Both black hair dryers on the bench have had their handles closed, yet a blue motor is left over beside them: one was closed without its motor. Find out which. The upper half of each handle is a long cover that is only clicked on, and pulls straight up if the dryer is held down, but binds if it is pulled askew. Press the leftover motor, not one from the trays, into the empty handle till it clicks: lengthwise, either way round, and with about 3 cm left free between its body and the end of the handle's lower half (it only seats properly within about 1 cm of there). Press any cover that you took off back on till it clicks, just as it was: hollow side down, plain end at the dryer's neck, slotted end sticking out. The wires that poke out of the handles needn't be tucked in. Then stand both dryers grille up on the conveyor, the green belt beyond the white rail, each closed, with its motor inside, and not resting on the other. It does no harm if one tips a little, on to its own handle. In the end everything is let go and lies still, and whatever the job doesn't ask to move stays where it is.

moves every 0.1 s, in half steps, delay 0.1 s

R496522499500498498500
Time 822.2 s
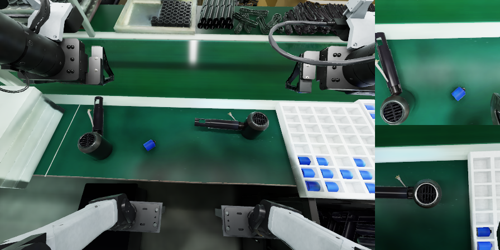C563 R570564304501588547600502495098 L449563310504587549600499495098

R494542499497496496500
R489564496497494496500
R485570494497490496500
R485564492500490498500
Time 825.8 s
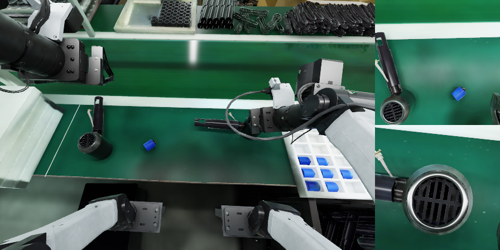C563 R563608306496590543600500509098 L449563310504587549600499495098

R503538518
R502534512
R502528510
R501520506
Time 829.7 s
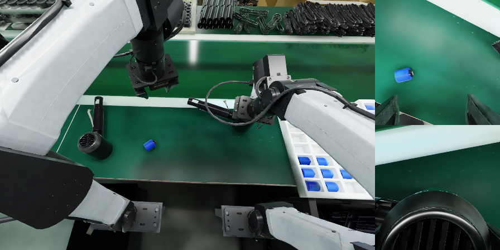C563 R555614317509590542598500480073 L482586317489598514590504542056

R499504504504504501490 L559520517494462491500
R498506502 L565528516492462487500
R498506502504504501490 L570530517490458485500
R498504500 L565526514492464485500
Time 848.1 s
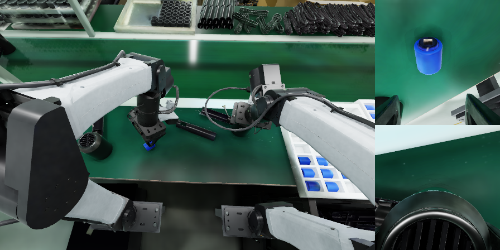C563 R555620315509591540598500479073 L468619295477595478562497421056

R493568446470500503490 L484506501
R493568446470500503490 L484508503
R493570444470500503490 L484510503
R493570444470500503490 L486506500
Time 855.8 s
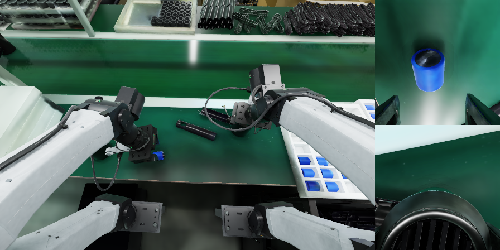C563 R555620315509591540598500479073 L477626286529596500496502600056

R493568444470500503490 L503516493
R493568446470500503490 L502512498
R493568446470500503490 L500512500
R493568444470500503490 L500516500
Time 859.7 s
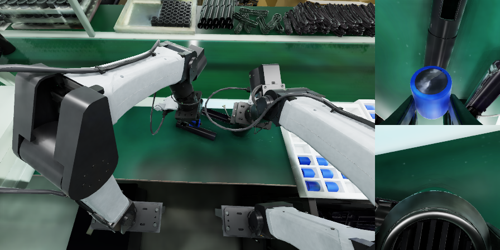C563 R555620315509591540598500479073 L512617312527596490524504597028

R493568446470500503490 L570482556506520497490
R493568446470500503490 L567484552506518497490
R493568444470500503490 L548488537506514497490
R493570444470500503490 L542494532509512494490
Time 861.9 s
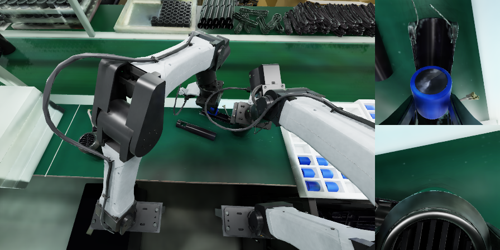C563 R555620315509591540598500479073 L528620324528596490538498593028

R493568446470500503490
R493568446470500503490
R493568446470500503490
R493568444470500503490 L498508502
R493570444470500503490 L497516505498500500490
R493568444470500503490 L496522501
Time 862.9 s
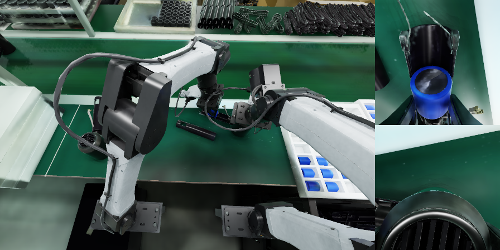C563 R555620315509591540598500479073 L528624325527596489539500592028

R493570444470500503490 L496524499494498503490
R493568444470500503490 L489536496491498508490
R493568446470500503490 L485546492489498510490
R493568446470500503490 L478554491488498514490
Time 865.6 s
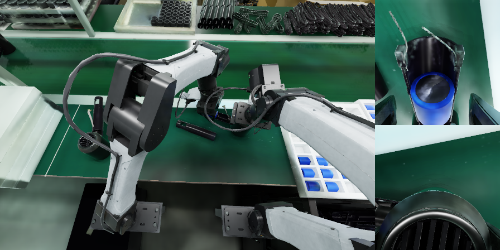C563 R555620315509591540598499479073 L528628325525596487539502592062

R493568446470500505490 L505474507502498498500
R493568446470500505490 L511458517505498495500
R493568446470500505490 L511444518507498495500
R493568446470500505490 L508440513507498495500
R493568446470500505490 L498440498502498498500
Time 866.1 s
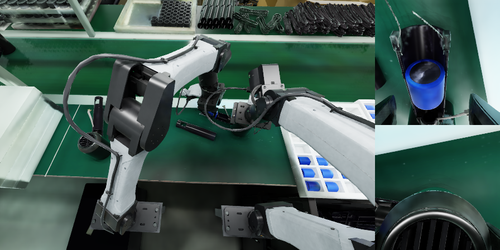C563 R555620315509591540598499479073 L529624326526596488539501592062

R493568444470500505490 L488436488498498502500
R493568444470500505490 L472450474503498504500
R493568446470500505490 L456468465511498506500
R493568446470500505490 L458472466511498506500
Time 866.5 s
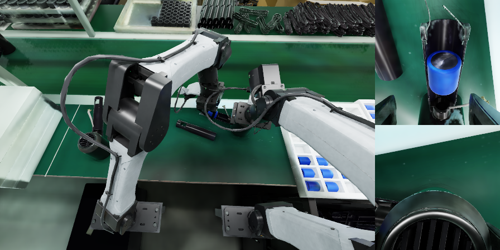C563 R555620315509591540598499479073 L526621322523596483539507592062

R493568446470500505490 L454474467513498508500
R493568446470500505490 L455484471515500508500
R493568446470500505490 L452490465513500508500
R493568446470500505490 L459492474513500508500
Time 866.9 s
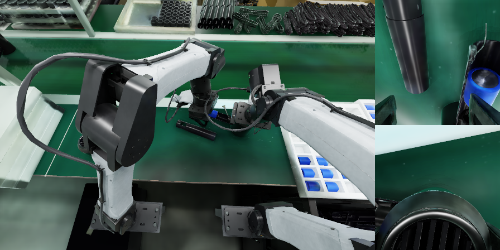C563 R555620315509591540598499479073 L519623315519597485539507592062

R493568446470500505490 L469490481513498506500
R493568446470500505490 L474490488511498504500
R493568446470500505490 L483490495511498502500
R493568446470500505490 L488490502511498502500
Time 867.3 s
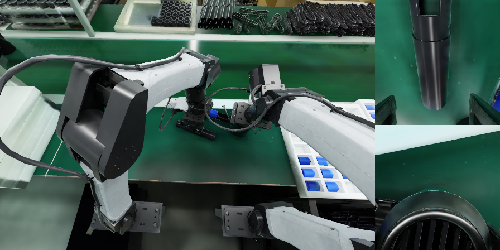C563 R555620315509591540598499479073 L515626311515598487539507592062

R493568446470500505490 L492488503510498500500
R493568446470500505490 L493486505510498500500
R493568444470500505490 L494488503508498501500
R493568444470500505490 L494490503508498501500
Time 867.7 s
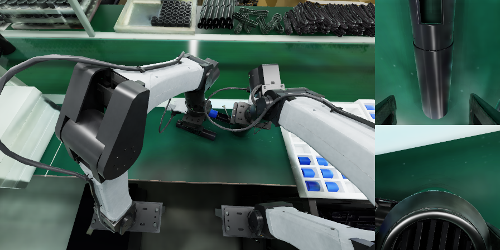C563 R555620315509591540598499479073 L514628311515598487539506592062

R493568446470500505490 L494490503508498501500
R493568446470500505490 L494488503508498501500
R493568446470500505490 L494484503508498501500
R493568446470500505490 L494482503506498501500
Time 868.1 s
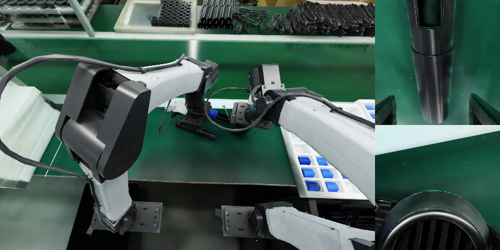C563 R555620315509591540598499479073 L514629311515598488539505592062

R493568446470500505490 L494480503506498501500
R493568446470500505490 L497478505508498499500
R493568446470500505490 L497478505508498499500
R493568446470500505490 L497480505506498499500
R493568446470500505490 L499484504
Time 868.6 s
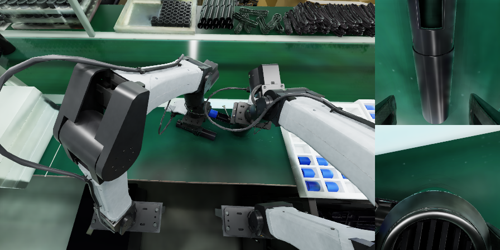C563 R555620315509591540598499479073 L514629311515598489539504592062

R493568446470500505490 L498492502
R493568446470500505490 L498496500
R493568446470500505490
R493568446470500505490
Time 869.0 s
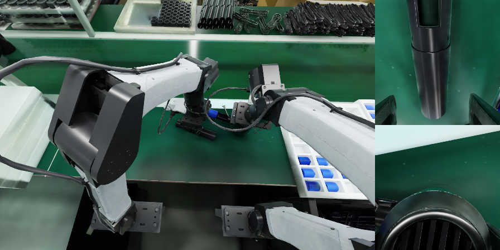C563 R555620315509591540598499479073 L514627311515598491538502592062

R493568446470500505490
R493568444470500505490
R493568446470500505490
R493568446470500505490 L500508500
R493568446470500505490 L500518498
R493568446470500505490 L498528498
R493568446470500505490 L498532498
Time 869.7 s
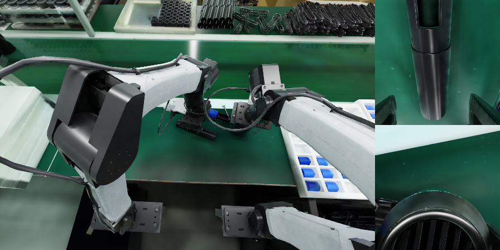C563 R555620315509591540598499479073 L514628311516598491538502592062

R493568446470500505490 L500532498
R493568444470500505490 L497532496
R493568444470500505490 L497528496
R493568446470500505490 L497530496
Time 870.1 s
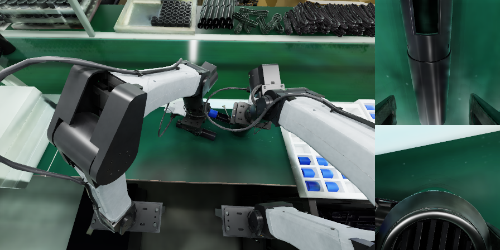C563 R555620315509591540598499479073 L514631311516598493538501592062

R493568446470500505490 L498532498
R493568446470500505490 L497536496
R493568446470500505490 L497534494495500505500
R493568446470500505490 L497532494495500505500
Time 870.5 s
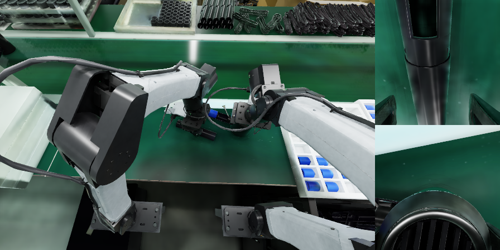C563 R555620315509591540598499479073 L514632311517598494538499592062

R493568446470500505490 L497530494495500505500
R493568446470500505490 L497528494495502505500
R493568446470500505490 L497528494494502503500
R493568446470500505490 L497528494494502503500
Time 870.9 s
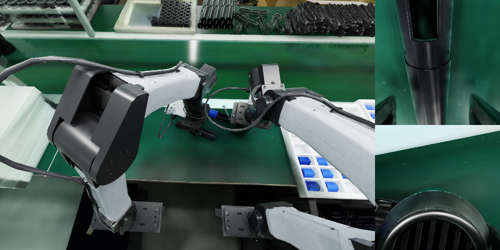C563 R555620315509591540598499479073 L514633312517598494538499593062

R493568446470500505490 L497524494494502503500
R493568444470500505490 L497516496
R493568446470500505490 L500506498
R493568446470500505490
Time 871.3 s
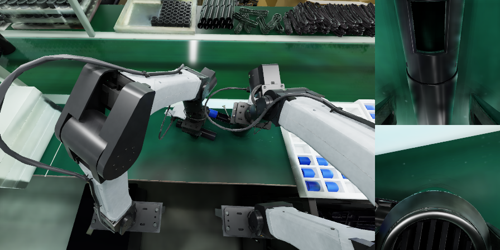C563 R555620315509591540598499479073 L513636311515598492538502592062

R493568446470500505490
R493568446470500505490
R493568446470500505490
R493568446470500505490 L502500500500500500460
R493568446470500505490 L502500500500500500460
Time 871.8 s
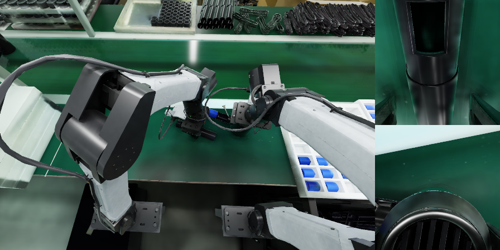C563 R555620315509591540598499479073 L513636311515598491538502592051

R493568446470500505490 L502500500500500500460
R493568446470500505490 L500500498498500500468
R493568444470500505490 L500500498498500500468
R493568444470500505490 L500500498498500500468
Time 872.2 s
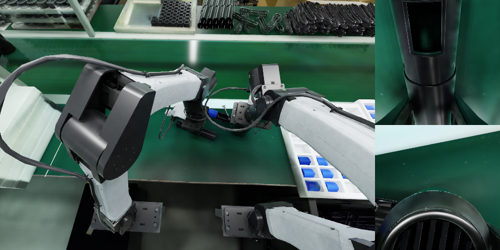C563 R555620315509591540598499479073 L513636311516598492538501592033

R493568446470500505490 L500480500
R493568446470500505490 L500460500
R493568446470500505490 L503426508
R493568446470500505490 L511396518507500495490
R493568446470500505490 L521382541513500492490
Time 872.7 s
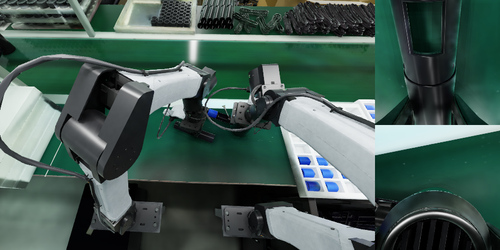C563 R555620315509591540598499479073 L512632308511598486538509592033

R493568446470500505490 L527378556515500490490
R493568446470500505490 L535406577515500490490
R493568446470500505490 L534448588511498492490
R493568446470500505490 L526486571506498497490
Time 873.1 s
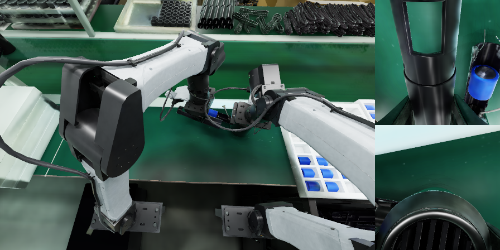C563 R555620315509591540598499479073 L517616316514598490540503592033

R493568446470500505490 L514498563
R493568444470500505490 L512490561
R493568444470500505490 L506486552505496495490
R493568446470500505490 L507496531507498495490
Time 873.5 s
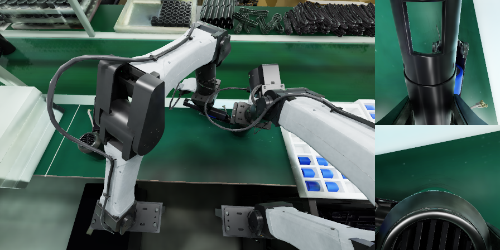C563 R555620315509591540598499479073 L521617324514598490540504592033

R493568446470500505490 L510500515509498492490
R493568446470500505490 L513502508511498492490
R493568446470500505490 L506500499505496495490
R493568446470500505490 L508488497506496497490
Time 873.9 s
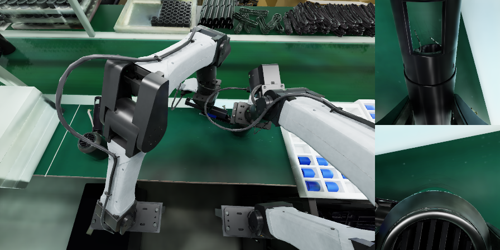C563 R555620315509591540598499479073 L522621327515598492540502592033

R493568446470500505490 L514480498507496495490
R493568446470500505490 L517482495505496495490
R493568446470500505490 L512480496505496495490
R493568446470500505490 L508484501505496495490
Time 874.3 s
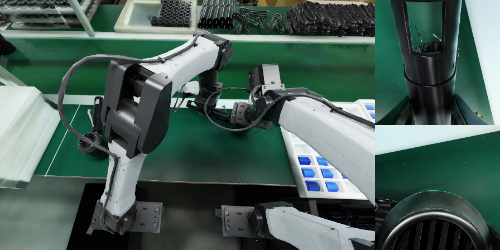C563 R555620315509591540598499479073 L524622325515598492540502592033

R493568446470500505490 L504488501505496495490
R493568444470500505490 L502484502505496495490
R493568446470500505490 L502480502506496497490
R493568446470500505490 L500478500504496497490
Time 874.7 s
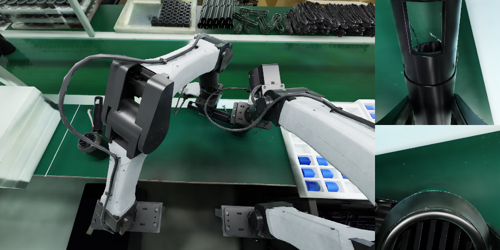C563 R555620315509591540598499479073 L525624326516598492540501592033

R493568446470500505490 L500478500504496497490
R493568446470500505490 L500478500506496497490
R493568446470500505490 L500478500506496497490
R493568446470500505490 L500478500
R493568446470500505490 L500478502
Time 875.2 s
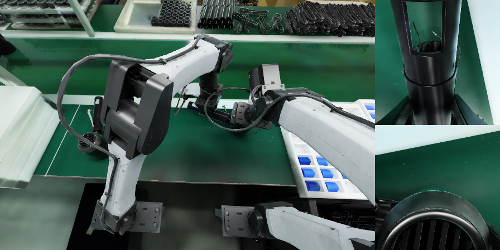C563 R555620315509591540598499479073 L525623325516598493539501592033

R493568444470500505490 L501482504
R493568444470500505490 L501490504
R493568446470500505490 L500496502
R493568446470500505490
